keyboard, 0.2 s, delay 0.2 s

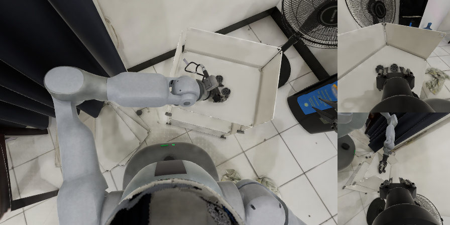R 431 467 139, -54 45 72, 6 -82 56, 30. L 259 741 285, 69 68 26, 35 1 -94, 53. Camera 1243, 0 97 24, 100 0 0

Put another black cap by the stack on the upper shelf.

L> a18 r20 s16 j1
